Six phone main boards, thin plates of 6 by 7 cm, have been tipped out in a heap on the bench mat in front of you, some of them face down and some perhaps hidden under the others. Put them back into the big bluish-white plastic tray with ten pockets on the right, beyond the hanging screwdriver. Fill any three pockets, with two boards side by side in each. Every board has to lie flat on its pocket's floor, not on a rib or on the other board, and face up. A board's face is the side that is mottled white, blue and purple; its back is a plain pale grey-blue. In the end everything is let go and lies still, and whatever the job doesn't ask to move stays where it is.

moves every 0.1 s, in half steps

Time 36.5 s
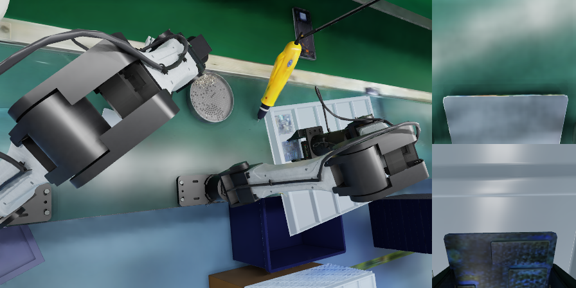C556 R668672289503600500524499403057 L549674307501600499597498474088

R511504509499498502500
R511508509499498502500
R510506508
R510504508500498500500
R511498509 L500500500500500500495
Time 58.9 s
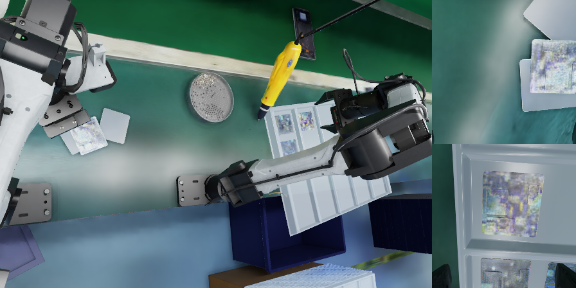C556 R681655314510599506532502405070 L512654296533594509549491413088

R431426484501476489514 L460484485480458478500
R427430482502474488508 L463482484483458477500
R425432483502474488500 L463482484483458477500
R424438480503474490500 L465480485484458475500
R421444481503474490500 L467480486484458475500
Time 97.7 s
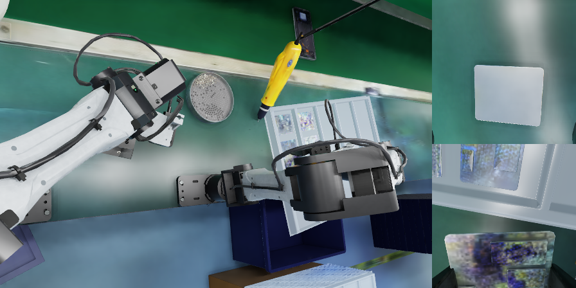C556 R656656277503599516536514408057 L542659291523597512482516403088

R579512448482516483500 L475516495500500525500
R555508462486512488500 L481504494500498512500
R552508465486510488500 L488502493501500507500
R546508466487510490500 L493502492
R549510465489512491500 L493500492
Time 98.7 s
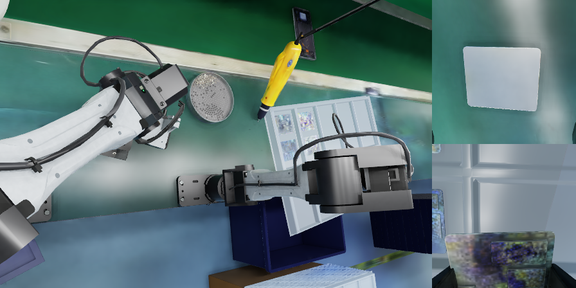C556 R672659268518598505528499404057 L539661291514598512481515403088

R521510479494508499500
R517510482496508500500
R517510482495508502500
R515510481495508502500
R511508485495508502500
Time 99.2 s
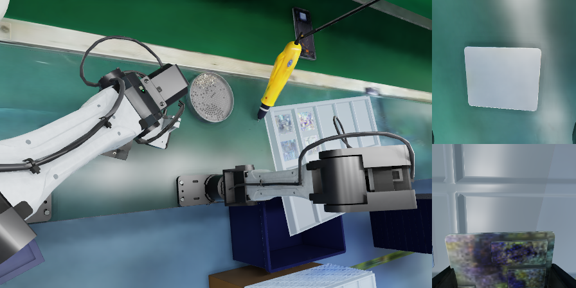C556 R676660266520598502527497404057 L539660291515598513481515403088

R507506488496506503500
R504506489498506503500
R501506489498506503500
R501506489498506503500
R499506490498506503500
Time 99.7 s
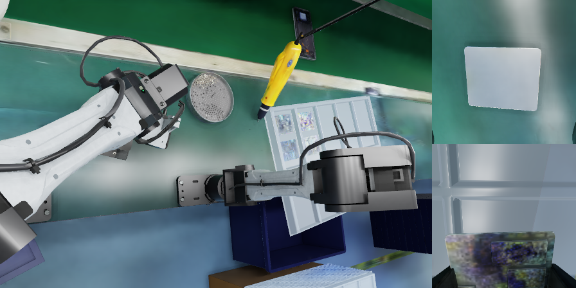C556 R676660266520598502526496403057 L539660291515598513481515403088

R499506493498506503500
R498504495
hold
hold
hold
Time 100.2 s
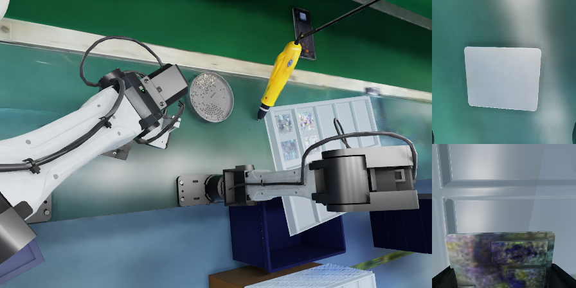C556 R676661265519598500524496403057 L539660291515598513481515403088

hold
hold
R497506501500500504500 L510514503495500504500
R499512502500500509500 L519528506491500509500
R500518500499500511500 L525540509488500514500
R497522501499500511500 L529542514487500516500
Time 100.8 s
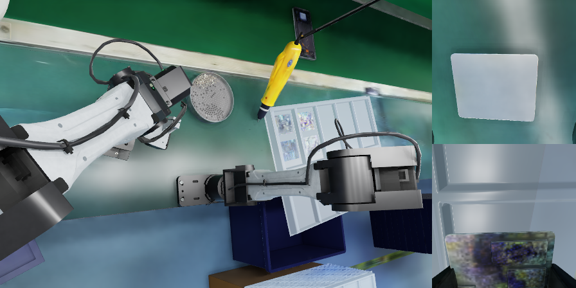C556 R677663265516599500523496403057 L540665290508599507480509402088

R493520501499500511500 L524538514489500512500
R493520501500500509500 L520536513489500512500
R495520502500498509500 L511534509491498511500
R495520502500498509500 L508532507491498511500
R496520503500498509500 L506522506493498508500
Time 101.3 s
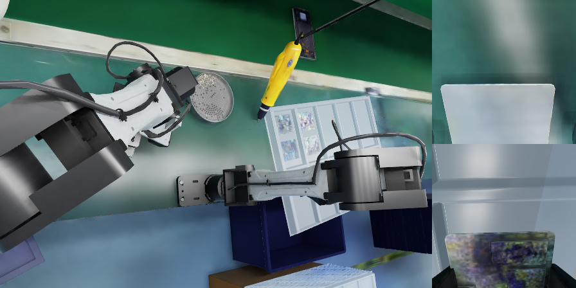C556 R676667265510599500523497403057 L543672292501600501479501402088

R497520501500498509500 L506516506494500506500
R497520501500498509500 L504510505
R497520501500498509500 L503508504
R497514501501498507500 L503506502
R496514503501498507500 L503506502
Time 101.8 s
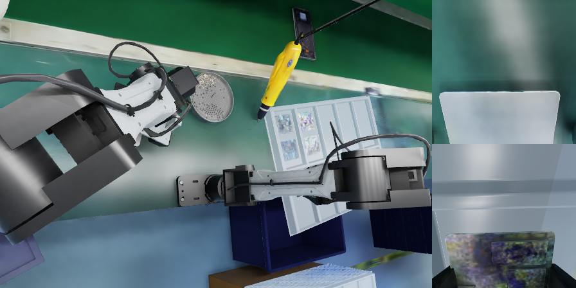C556 R677670265505600499523498403057 L543673292500600500480500402088

R496514503501498507500 L503506502
R495518502500498509500 L503506502
R493518501500498509500 L502504501
R493514501501498507500
R495508502 L498500499500500500495
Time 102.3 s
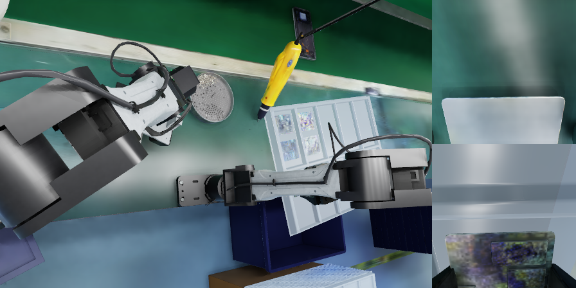C556 R676673265501600499523499403057 L543674293499600500480499402088

R495504502 L498500499500500500495
R495502502 L498500499500500500490
R495504502 L498500499500500500490
R495504502 L498500499500500500490
R495504502 L498500499500500500490
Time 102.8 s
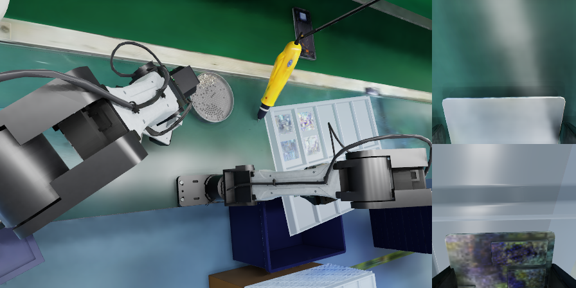C556 R677673265501600499523499403057 L544674293499600500480499402071

R495502502 L498500499500500500490
R495502502 L498500499500500500490
R495502502 L498500499500500500490
R496502500 L498502499500500500490
R496502500 L498500499500500500495
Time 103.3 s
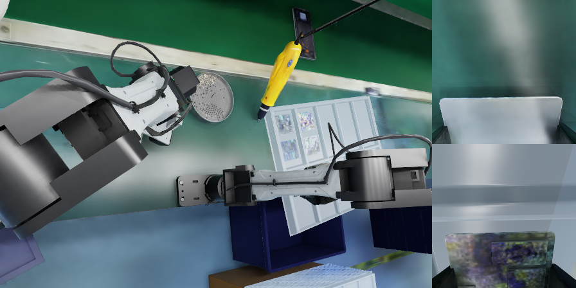C556 R676673265501600499524499403057 L544674293499600500480499402065

R496502500 L498500499500500500495
R496502500 L498502499500500500495
R496500500 L498500499500500500505
hold
hold
hold
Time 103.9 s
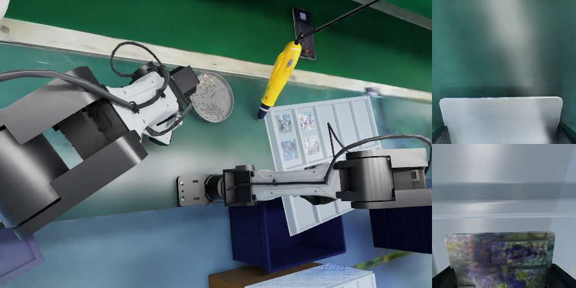C556 R676673265500600499524499403057 L544674293499600500480499402065

hold
R500500500500500500514 L502490501502500497500
R498502499500500500509 L505480503506500494500
R498502499500500500505 L508460507508500486500
R500500500 L513442510512498479500
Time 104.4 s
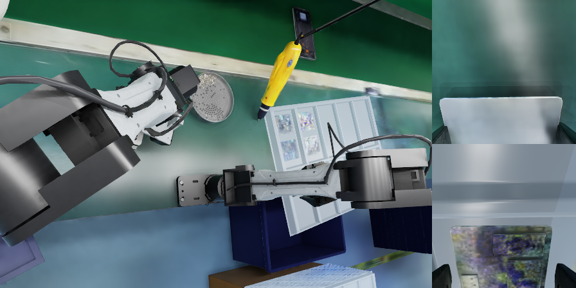C556 R676673265500600499524499403067 L544671293503600502480503402065

R504486500501500494500 L512430507511496476500
R506470501501500487500 L507428499507496474500
R502444505504500481500 L500428496503496474500
R499420511505500475500 L497430494499494472500
R482412520507498479500 L495430488498494471500
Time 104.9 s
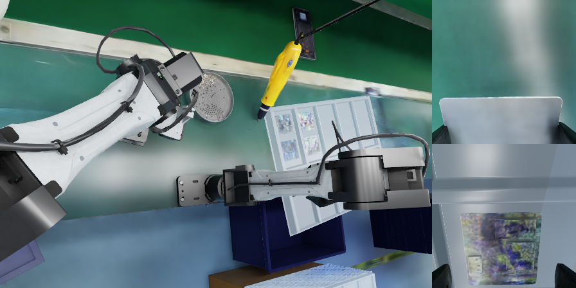C556 R676666265509600500524497403067 L545656294520598509484513402065

R465418526511496485500 L495432484498496471500
R448430533513494493500 L496432482498496467500
R437436538513492498500 L496432482497496464500
R429442541514492499524 L500438484496498461500
R427444541516492500524 L506444485496498459500
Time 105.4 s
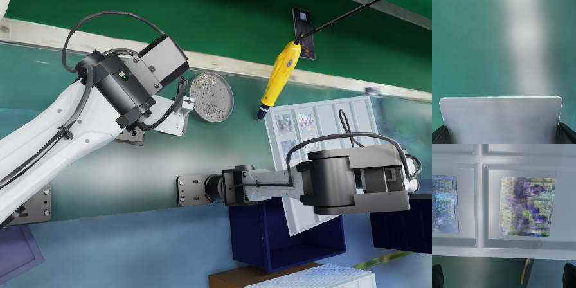C556 R668652270515599506529501404083 L542643291540591512491517402065

R422450541517492503513 L513456489494500458500
R419454542519492504500 L522462494493502455500
R417460543519492506500 L531466506495502451500
R414464544519492506500 L538466514499504449500
R413470545520490509500 L539464520500504447500
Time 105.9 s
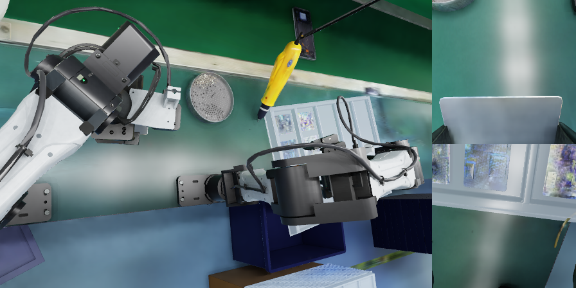C556 R653643277514598516536510407090 L543640290559580508498511401065

R411476549521490512500 L540462522502504446500
R411484549523490517500 L538456521503502445500
R412488552523488520500 L535454519504502443500
R413492554524488523500 L530446519505502441500
R413492557523486524500 L526440519507502442500
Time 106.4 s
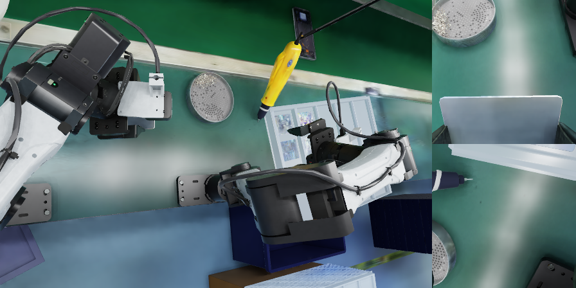C556 R637640285502596528544524413090 L545639293578561508504508400065

R413494557524488527500 L523434517507502442500
R414494555523488529500 L520430513509502443500
R414496555524488531500 L516428513508502445500
R414496555524488531500 L511428513508504445500
R413494554524488531500 L503424515508504445500
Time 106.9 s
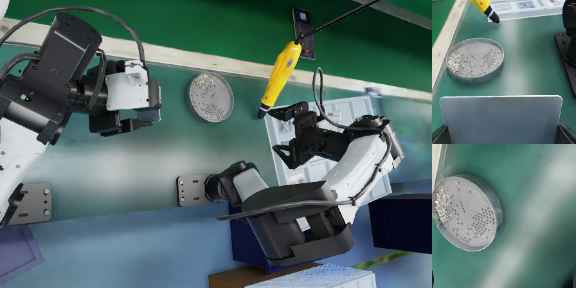C556 R621641295481591537548541423090 L546633295592537511510504401065

R411492553524488531500 L498424515507506447500
R413488550525488530500 L491420511508508449500
R415486549527490529500 L487418507511510451500
R415482546530490528500 L483422502510512457500
R414478544532490529500 L480426498511512465500
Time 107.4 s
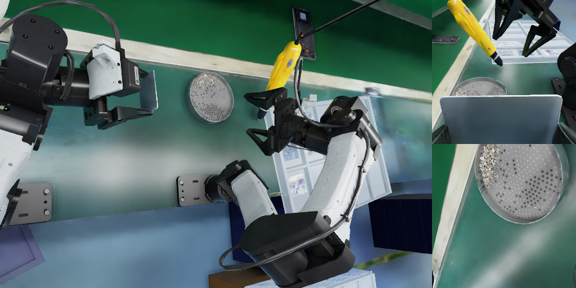C556 R603641301461581543548558434090 L543626297599511511511498401065

R413474541534488530500 L486436497512512475500
R414470539534486533500 L494450494513510484500
R412468535535484536500 L498464495514508492500
R412464535537482537500 L499476497512504495500
R412460531536480538500 L497482501509502496500
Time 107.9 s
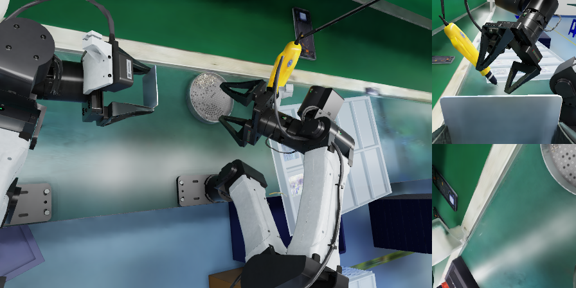C556 R585639304441565547543575451090 L542621296600502507507500400065

R414454530537478541500 L499486502508500498500
R418450528536476543500 L498490503505500498500
R420446524535474545500 L499494502
R423442519536470543500 L499496502
R426434514537468544500 L501496503
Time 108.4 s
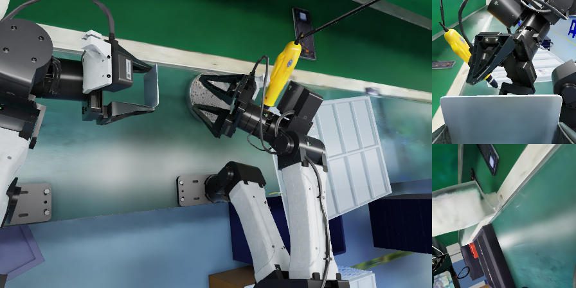C556 R570636305420542543530590468090 L541619296600501507506502400065

R430430507538466542500
R429426500541464541500
R434420491545462539500
R436414483548462538500
R443412475547462535500
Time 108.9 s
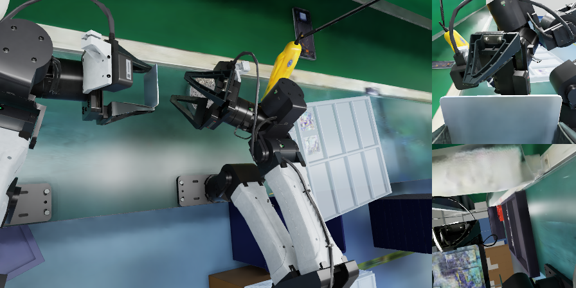C556 R557630303406518528514598486090 L541619296600501507506502400065

R450414467546464532500
R464422471543472526500
R469432474534474521500
R470442476527476517500
R471452477520478513500
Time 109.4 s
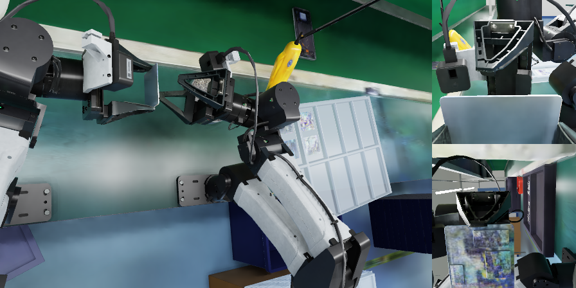C556 R550624299401504513504600497090 L541619297600501507506502400065

R475458479519482511500
R482460483519486511500
R483460486518488508500
R481464489515488506500
R481464489513486505500
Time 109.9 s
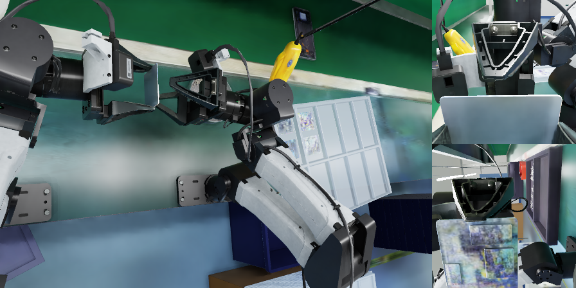C556 R546623297400503505503600496090 L541619297600501507506502400065

R481464494512488507500
R486464497515490506500
R490462494517494507500
R493458496518496508500
R495460497518496508500
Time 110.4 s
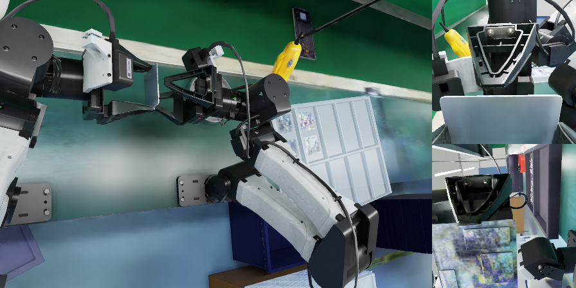C556 R545624296400504501504600494090 L541619297600501507506502400065

R495462497518496508500
R497460498518496508500
R497466498517496507500
R497478496511498504500
R499490497505500503500
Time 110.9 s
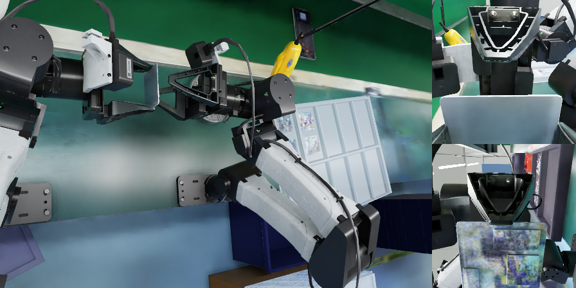C556 R544619296400501500501600501090 L541619297600501507506502400065

R499496497
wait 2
R500504500
R500504500
R500504500
R500504500
R502506501
R502506501
R502506501
R493510501495496497500
R482514499491492495500
R479512500490490494500
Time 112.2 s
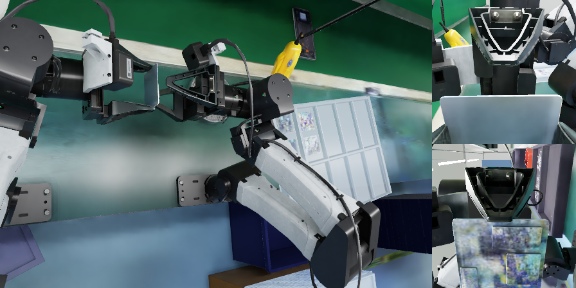C556 R543620295400502497502600499090 L541619297600501507506502400065

R481502501493490496500
R485492506500494500495
R487492502502494501495
R492492502502496501490
R495486502503498502491
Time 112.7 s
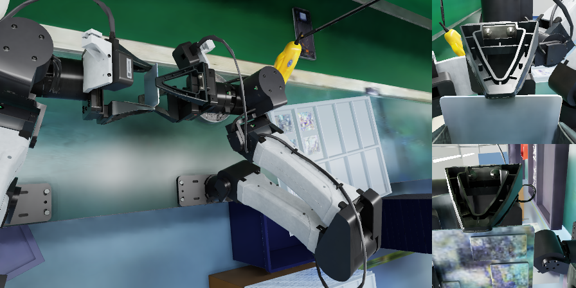C556 R541622295400503493504600494080 L541619297600501507506502400065

R495484504505498503490
R495486504505498503490
R497486505505498503490
R498490503503498502490
R497494501502498501490
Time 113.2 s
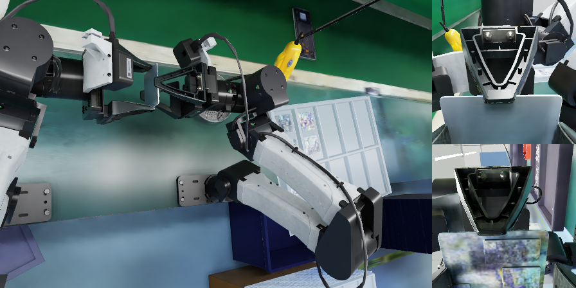C556 R540620296400502493502600497062 L541619297600501507507502400065

R500498500500500500490
R500500500500500500490
R500504500498500499490
R500504500498500499490
R500502500498500499495
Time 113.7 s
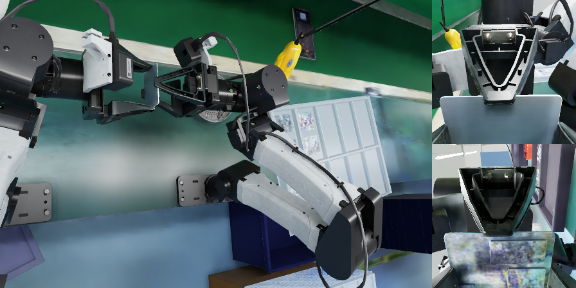C556 R540619296400502493502600497057 L541619297600501507507502400065

R500502500498500499495
R500502500498500499495 L500500500502500501514
R500502500498500499505 L500500500502500501514
L500500500500500500509
hold
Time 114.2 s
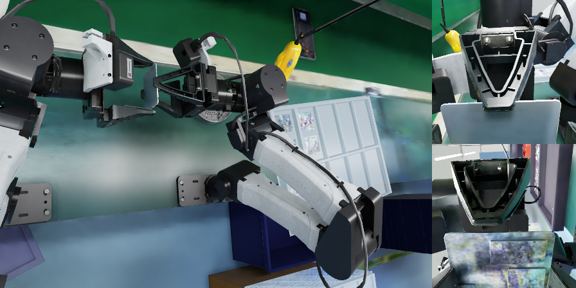C556 R540620296400502493503600496057 L541619297600501507507503400078

hold
hold
R515498502506508501500
R531500506508516502500
R548518517502524492500
R555544528492530482500
